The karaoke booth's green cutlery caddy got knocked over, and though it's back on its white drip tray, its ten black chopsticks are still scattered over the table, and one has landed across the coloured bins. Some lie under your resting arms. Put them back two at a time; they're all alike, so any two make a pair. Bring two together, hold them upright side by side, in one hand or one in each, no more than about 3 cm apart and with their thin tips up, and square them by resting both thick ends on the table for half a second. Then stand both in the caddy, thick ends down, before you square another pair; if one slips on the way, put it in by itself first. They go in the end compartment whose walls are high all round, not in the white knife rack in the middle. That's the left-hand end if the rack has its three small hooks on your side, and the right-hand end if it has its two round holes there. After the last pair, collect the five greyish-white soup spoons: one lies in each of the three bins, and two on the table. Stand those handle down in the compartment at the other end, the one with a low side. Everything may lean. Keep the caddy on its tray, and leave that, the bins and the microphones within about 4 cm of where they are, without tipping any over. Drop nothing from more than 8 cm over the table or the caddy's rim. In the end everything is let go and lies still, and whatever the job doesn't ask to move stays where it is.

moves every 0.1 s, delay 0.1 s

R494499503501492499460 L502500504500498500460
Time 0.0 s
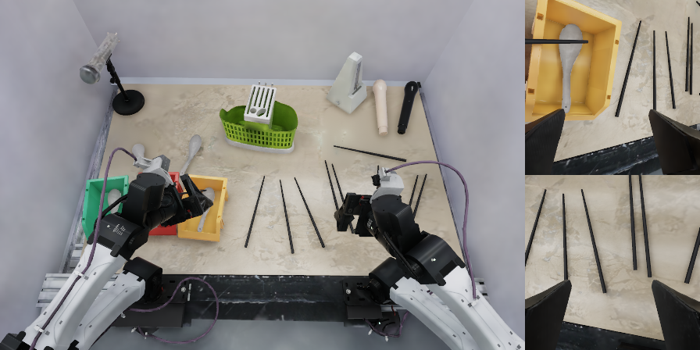C562 R561701331480561577597523506086 L461702337536566566585448506086

R489498507503484497460 L504500508500496501460
R489499517503478494460 L512503512499496502460
R489498528505474492482 L519503516499495503483
R493502538504473490487 L528503520498496504488
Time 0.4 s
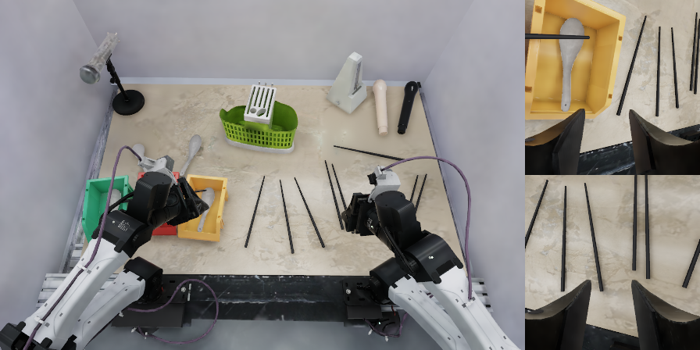C562 R561703334475563573597519516034 L463706337533572561587452509035

R496504543504472488500 L533501523498496504500
R494498534506477492500 L526491524502496501500
R497497536506478491500 L528489524503496500500
R500494540507479491500 L530490523502498501500
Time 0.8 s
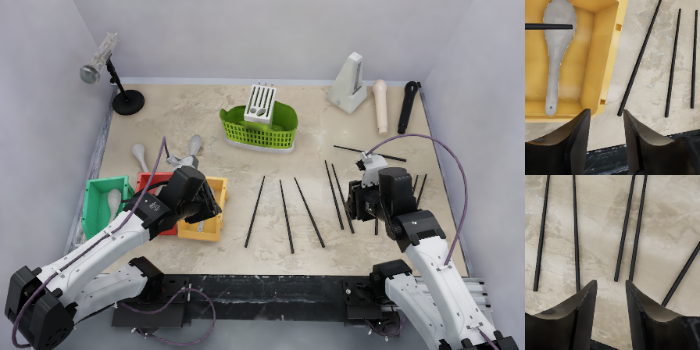C562 R563710342470572562594510532031 L471713339528581552591460513032

R501489537508484493500 L527489521503498500500
R504493542506484491500 L532494520500500502500
R505495542504481490500 L531499518498499504500
R507495549503479489500 L538498520497500505500
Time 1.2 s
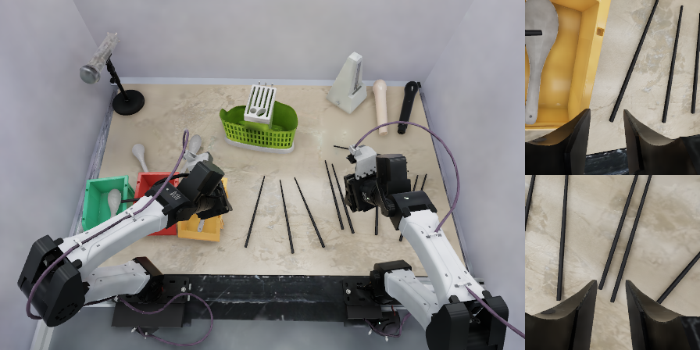C562 R565714350469578555589504545031 L480716342525585547593466513032

R509498553502478488500 L540504518495500507500
R508503550501476488500 L536507516493500508500
R507502547501475488500 L534507515493500509500
R507500547500476489500 L533507515493500509500
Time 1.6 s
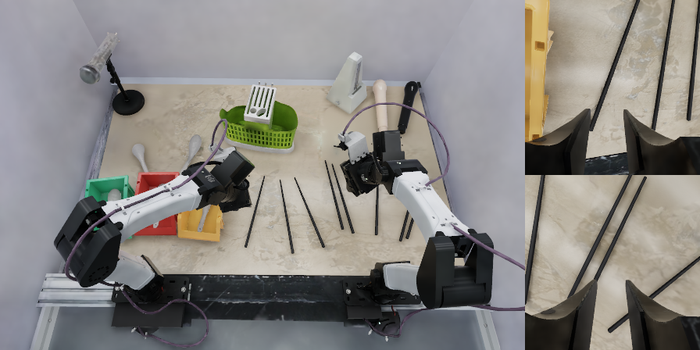C562 R569718364470585543579497561031 L493720346519590538596474513032

R508504544497476489500 L533508513492500509500
R509506541496477489500 L532508512492500510500
R510507539495477489500 L533508511491501510500
R510507537494477488500 L532508510491501510500
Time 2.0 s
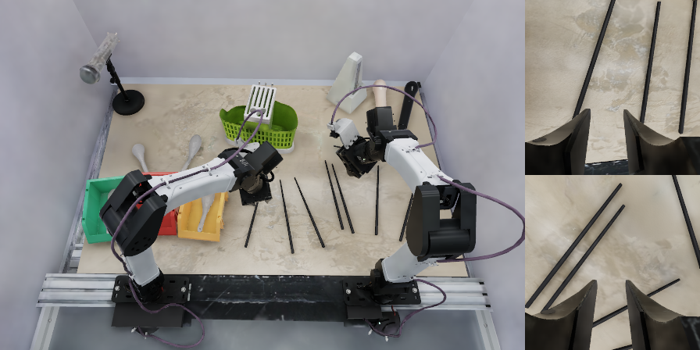C562 R570722378471590532564493577031 L505725351512595530598484513032

R511508537494477487500 L531509509491501510500
R513509536493477487500 L527509507492501509500
R513510534492477487500 L525510505492501508500
R511510533492478487500 L516510502494501506500
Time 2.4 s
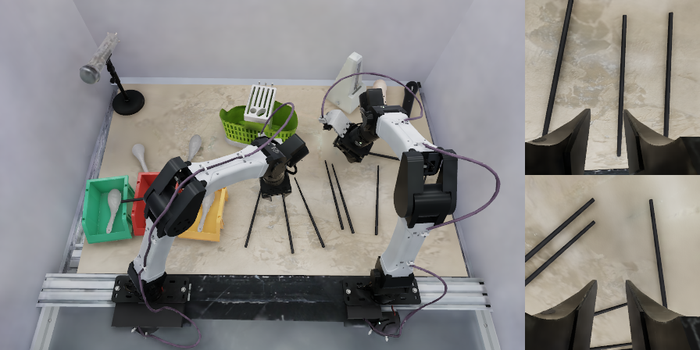C562 R573727392475594522546492589031 L516731356505597523599492512032

R510510531493479488500 L510510500495500505500
R508513524493483490500 L503511497496500505500
R506515518493487493500 L501510497497500504500
R503510507494491495500 L501505497498500503500
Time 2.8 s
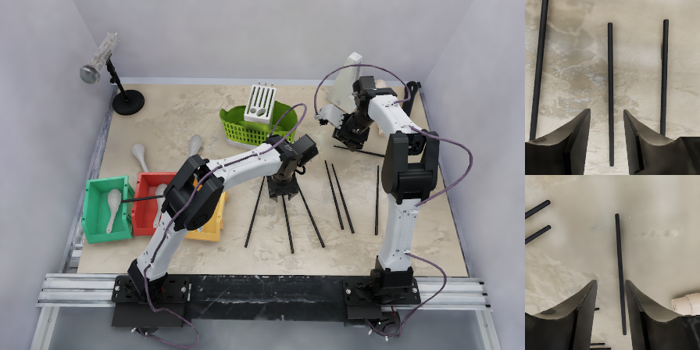C562 R576732403482597514530492595031 L519736357501598519599497512032

R501511501494494497500 L501505497498500503500
R499510498495497499500 L501505497498500503500
R498509500496498499500 L502505498
R497510500496499500500 L501505498498500502500
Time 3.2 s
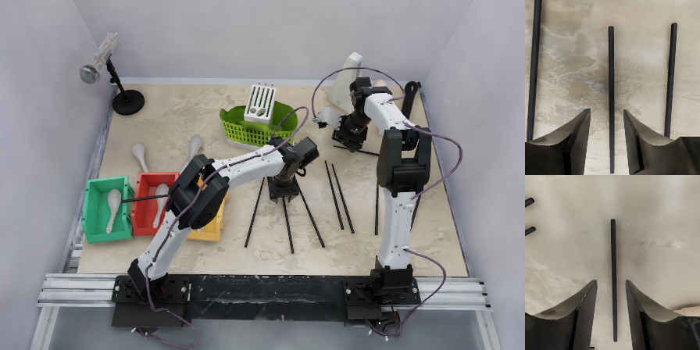C562 R577737404483598509527496596031 L518740357499599517599499512032

R497509499496499500500 L502503498
R497507500497499500500 L502502498499500502500
R497505500497499500500 L502502499
R497504500497499500500 L502501499499500502500
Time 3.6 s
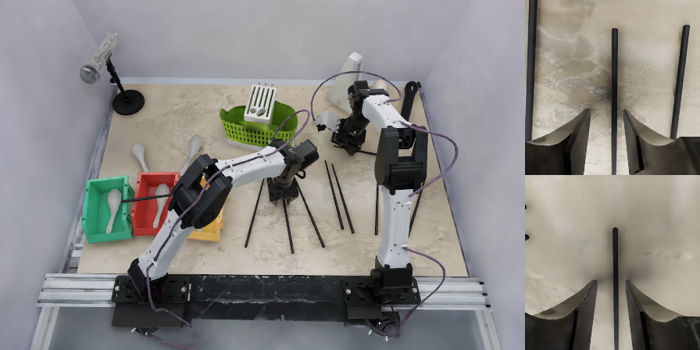C562 R577741403483598505527499596031 L518742357497599516599501512032

R497504500497499500500 L501502498
R497506498496499500500 L501504498498500502500
R497506497496498500500 L500505497498500503500
R497506497497499500500 L500504497498500502500
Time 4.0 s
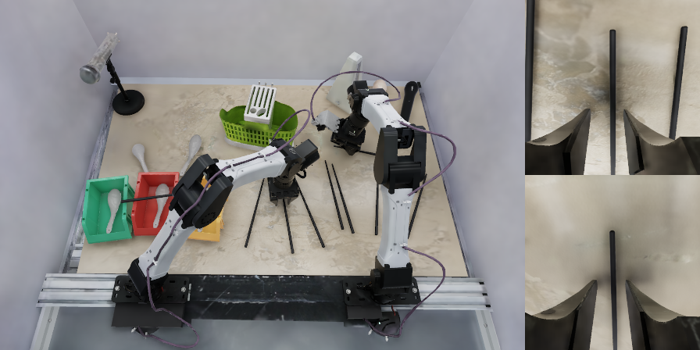C562 R577741404484598505527500596031 L519742357497599516599501512032

R497506497497499500500 L499504497
R497507497497499500500 L499505497
R497506497497499500500 L499505497
R497506497497498500500 L499505497
R497506497497499500500 L499504497
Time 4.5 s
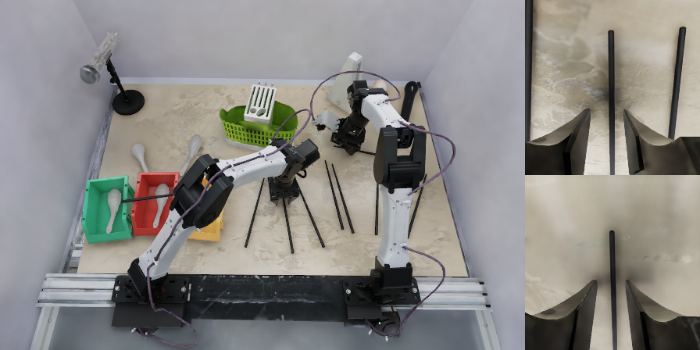C562 R577741404484599505527500596031 L519741357497599515599501512032

R497506497 L499504497
R497506497 L499504497
R497506497 L499504497
R497506497 L499504497
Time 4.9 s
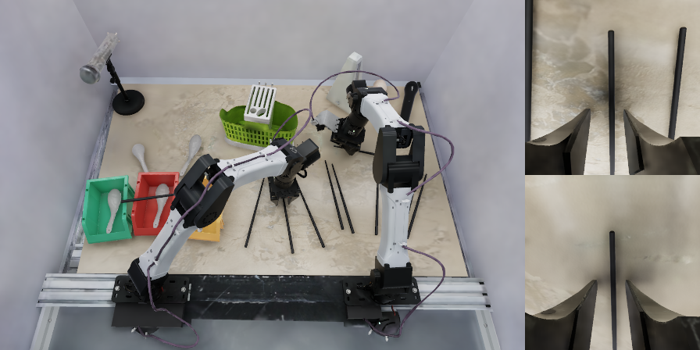C562 R577741404485599504527500596031 L519741357497599515599502512032

R497506497 L499504497
R497506497 L499504498
R497506497 L499504498
R497504497 L499503498
R497503497 L499502498
R497503497499499501469 L499502498500500501468
R497503497499499501469 L499502498500500501468
R497503495498499501481 L497502498500500502480
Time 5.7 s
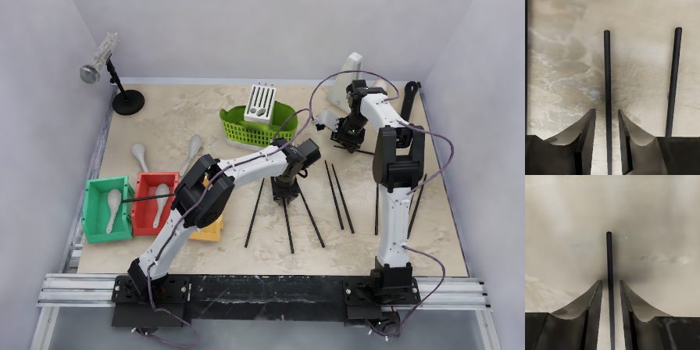C562 R577741405485599506526498596005 L520742357498599515599500512005

R497503493497500501500 L495502499500500502495
R497503492497500501500 L495502499500500502495
R497503492497500501500 L495502498500500502495
R498499490496500501496 L493497497499500503495
R498494487495500501496 L491493496499500504495
R497483487495500502496 L491481496499501504495
R496472487495500502496 L490469497499501504495
R491457489497501505496 L495454503504504501495
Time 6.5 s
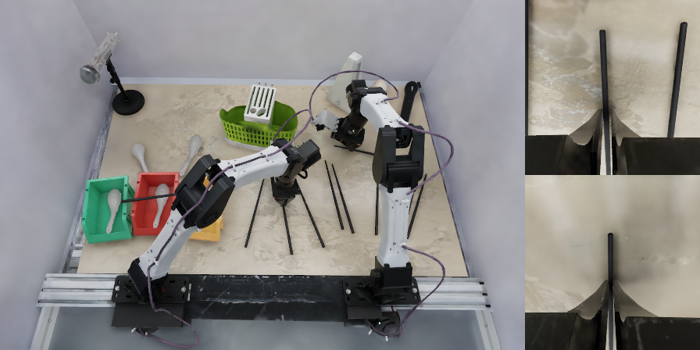C562 R576741403485599502526502597005 L518741355494599512599505512005

R488444495501502508496 L501440512509505497495
R481436497505503513496 L507431520516508492495
R477429497508505516496 L510423525522511488495
R481437496508505514496 L510430523520510487495
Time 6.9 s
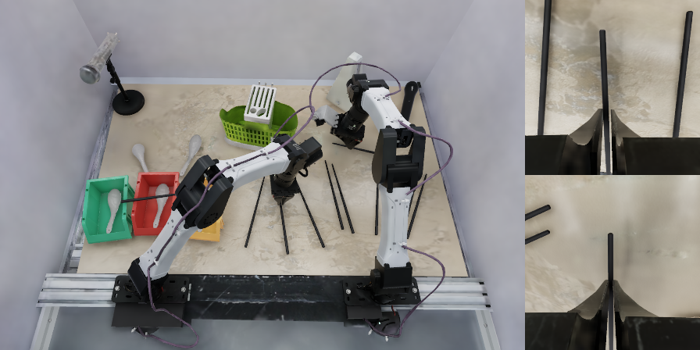C562 R573733402477597500526506596005 L517735356492599516599506508005

R478429499511506516496 L510426525523511485495
R475425501514507518496 L509429526525512484496
R471422501515508522496 L507431526528513483495
R468419500517508524496 L509427528530514482496
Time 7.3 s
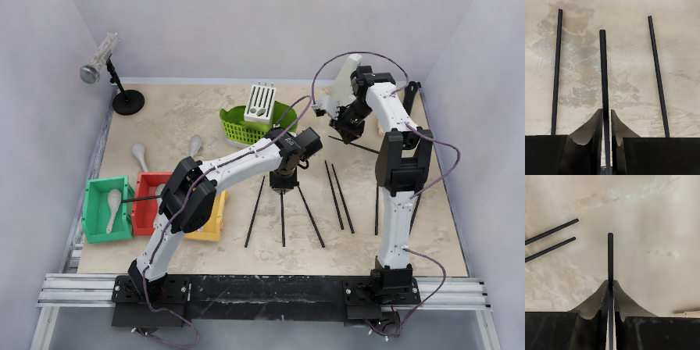C562 R567721402465593507529504596005 L517723359502596529600498499005

R476435499514506519496 L512434527526511483496
R476441499514506519496 L513432529527511482496
R475443501514507520496 L511434528528512482496
R472442500515507523496 L506434527530513482495
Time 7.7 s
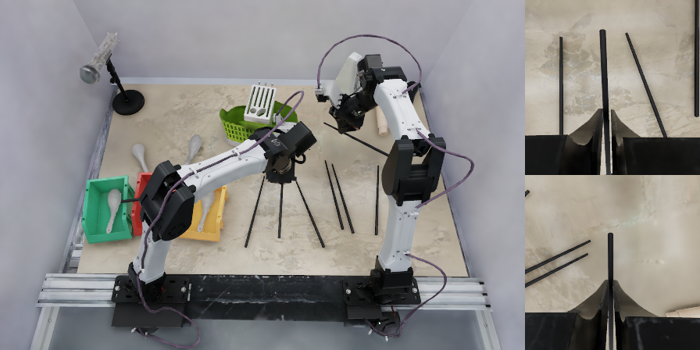C562 R560709401451586517533500594005 L518714362515589543599490486005

R470433501518507525496 L507425531532514480495
R476440503517505520496 L510429530528510481496
R476440503517505521496 L509429532529510480496
R474443503517505522496 L506432531529511480496
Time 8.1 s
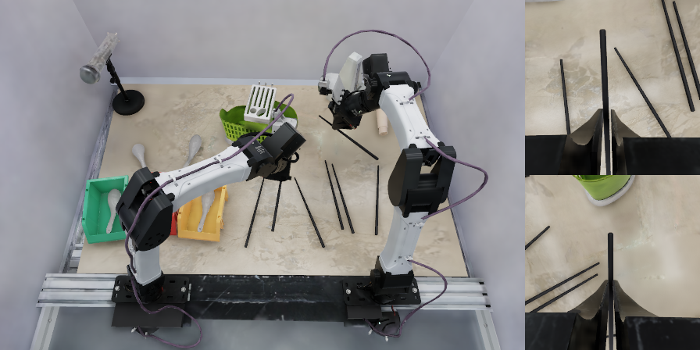C562 R554699401439575528538497592005 L518706365529579554595484473005

R471444499517506524496 L502434529531513480496
R469439499519506526496 L504426529533514478496
R475441503519504521496 L509427526529511479496
R476439503520503521496 L510425525530512479496
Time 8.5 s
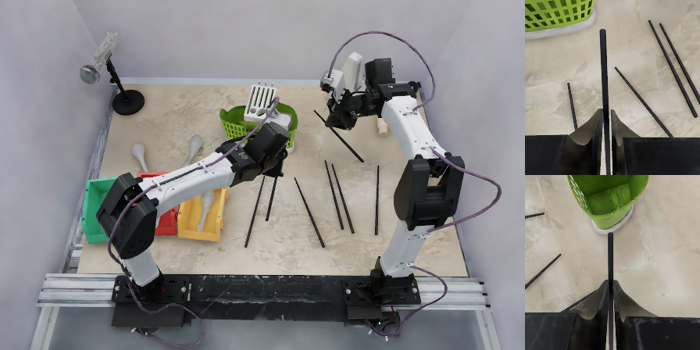C562 R547694399430561537545498589005 L515702370540567563590482461005

R476441503520503522496 L509426523531513479496
R473444497519504525496 L503429522533514478496
R471439495521504526496 L501425523535515477496
R478440499520503521496 L505425520530512479496
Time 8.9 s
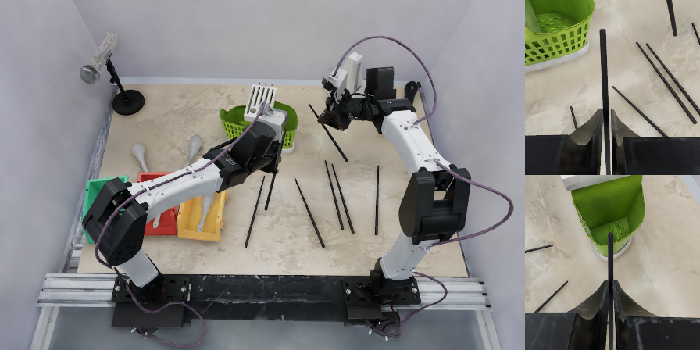C562 R541690398423545545550499587005 L514699374552553567584481449005

R486443502518501515496 L508427515526509482496
R487444501518502516496 L508427513527510482496
R484448494518503519496 L502429513530512481496
R479449487520504523496 L497430514534514479496
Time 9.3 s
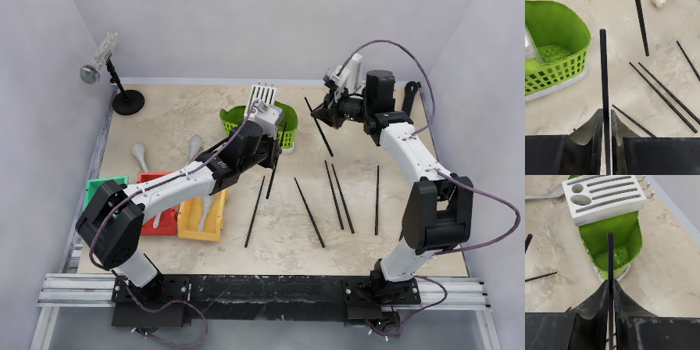C562 R536685398420532550553498585005 L515695377561541568578482441005

R476442487522504526496 L495426516537515478496
R484440493522504521496 L499424512533513480496
R494441499519504515496 L504423506529510483496
R495443498520505516496 L503426505530511483496
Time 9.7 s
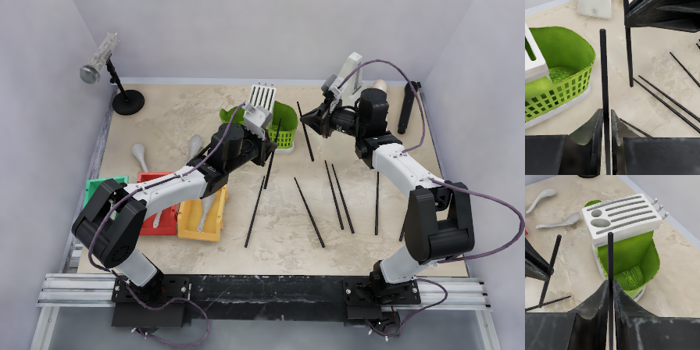C562 R529682395416514553554500584005 L513692381570524567571483432005

R491448492520506519496 L498432505532512482496
R485456486520506522496 L492440509534513482496
R483457484520506523496 L490444511536512482496
R485462488519506521496 L492454511534511484496
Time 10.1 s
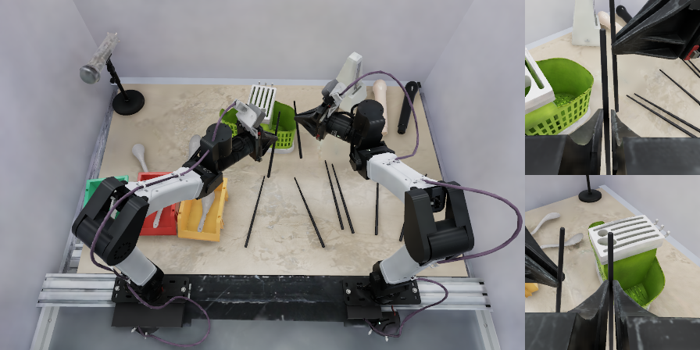C562 R524681392417500555555501583005 L511689384577507564564487424005

R488473491517506519496 L494460508532510486496
R491491495512505514496 L496469506528508488496
R493503496509504511496 L497477505524505490496
R498493498509504508496 L498473502521503492496
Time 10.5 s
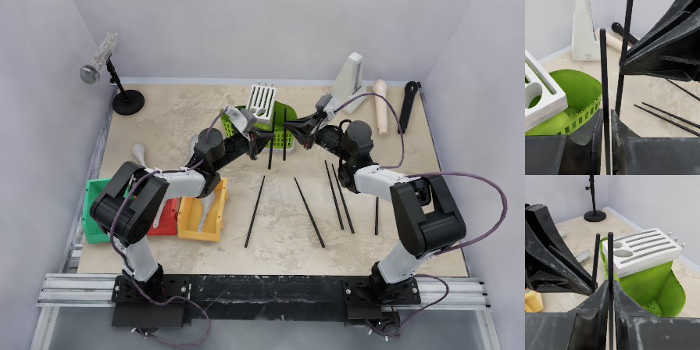C562 R517688389418490556556503583005 L511696388581496559558492419005

R500492498509503507496 L499478500518502493496
R502490498510503506496 L499477500517501493496
R501494498509503506496 L499481500516501494496
R502498498507503505496 L500485500515501495496
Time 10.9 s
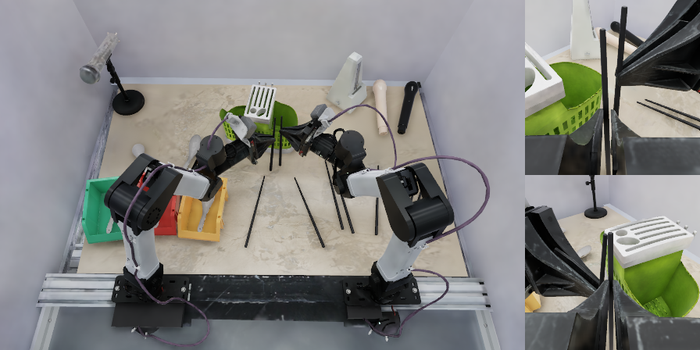C562 R516693389418489556556503583005 L511700389581492558558493419005

R502493499507503505496 L499488499513501496495
R504494499506503505496 L499492498510501497495
R504497499504503504496 L498496498508500498495
R505498499502503503496 L498497498506500500495
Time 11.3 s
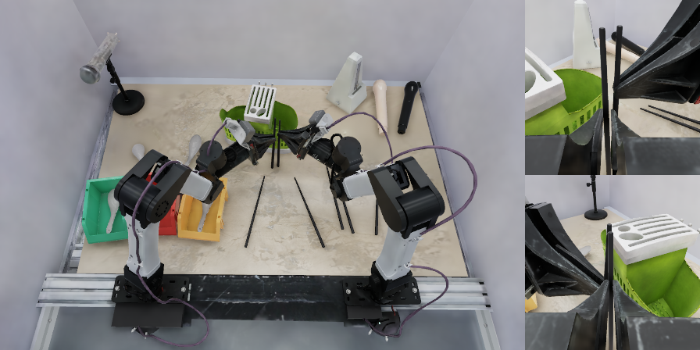C562 R515694389418484555556500583005 L512700389580485558558497418005

R505501499500503502496 L498500498504501501495
R505504499498503501496 L498503498503501502495
R505507500498503501496 L499507498
R505509500497503501496 L499509498501501503495
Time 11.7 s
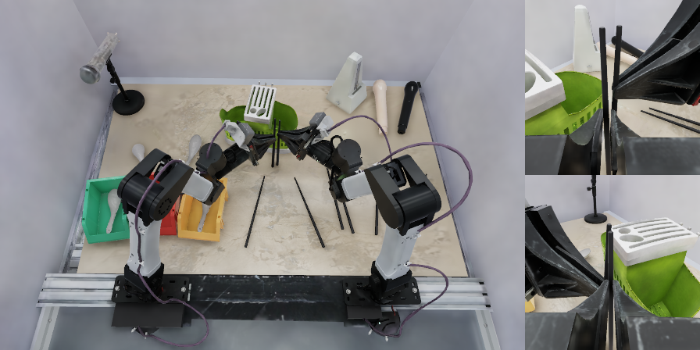C562 R515694389418482555556499583005 L512700389580482557558498418005

R505510500496503500496 L499510498500501503495
R505510500495503500496 L498510499499501504495
R505510500494503499496 L498510499499501504495
R505510500494503499496 L498510499498501504495
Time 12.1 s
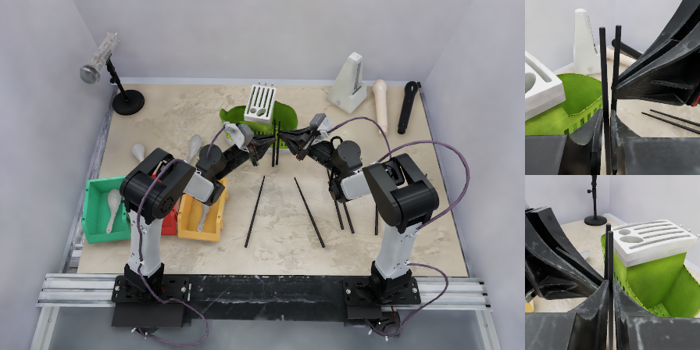C562 R515694389419480555556498583005 L512700389580481557558498418005

R505510500494503499496 L498510499498500504495
R505510500494503499496 L498510499498500504495
R505510500494503499496 L498510499498500504495
R504510499494502499496 L499510498498501504495
R504509499495501499496 L499509498499500504495
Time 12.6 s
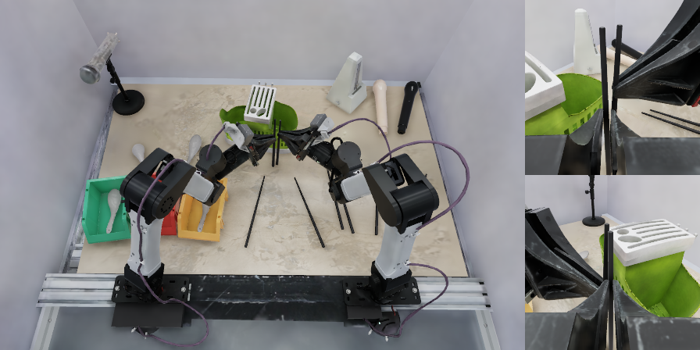C562 R516694389420480557558499581005 L512700389580481557558499418005

R502508499496500499496 L499509498499500504495
R501508499496499499496 L499508499498500503495
R499508499496499499496 L499508500497500503495
R499508499496499499496 L499508500497500503495
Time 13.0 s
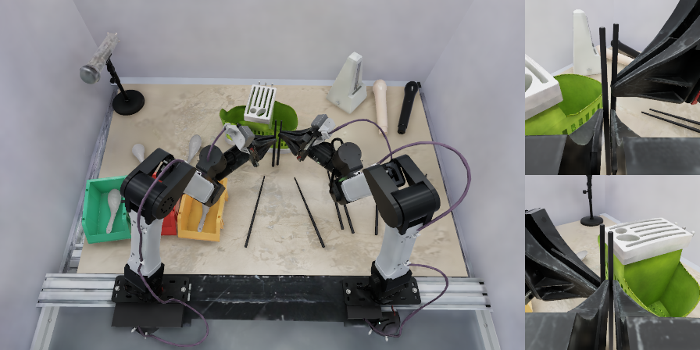C562 R516694389420480557559499581005 L512700388581481556557500418005

R499508499497499499496 L499508500497500503495
R499508499497499499496 L499508500497500502495
R499508499497499499496 L499508500497500502495
R499508499497499499496 L498508501496500502495
R499508499497499499496 L498508501496500502495
R500507500497500499496 L499508501497500502495
R500507500497500499496 L499508500497500502495
R500505500495499498496 L498506501495499503495
R500503500493499498496 L498503501493499504495
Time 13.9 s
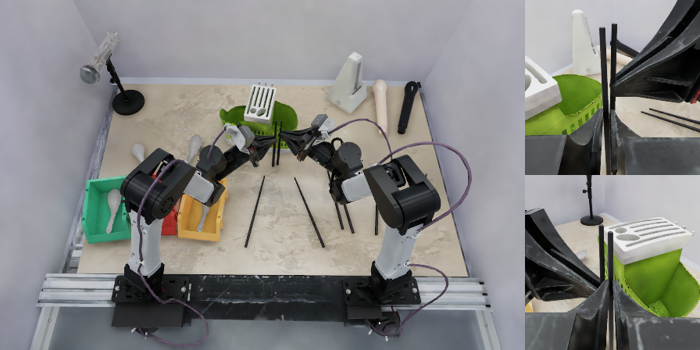C562 R516694389420481558559500581005 L512700388581481556557501418005

R500489500491499498496 L498491502492499505495
R501475501491499498496 L497478502491499504495
R501453503492498499496 L497458503492498503495
R501431506496498501496 L498438505495498500495
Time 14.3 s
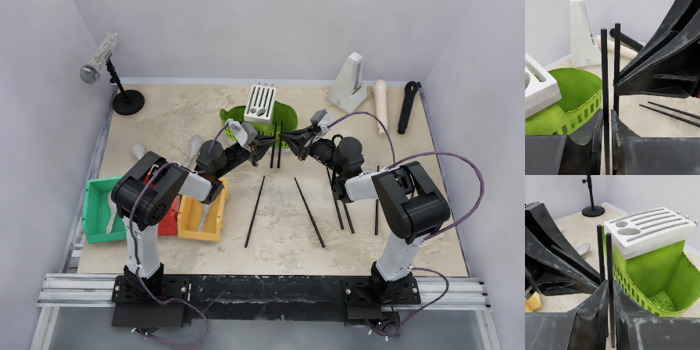C562 R517694388420494559559509580005 L512700387582493557557497418005

R502409510502498504496 L499418510499497498495
R501410510510499506496 L500418512505497494495
R501419509516500508496 L500421512511497491495
R501413508518500508496 L499410512513496489495
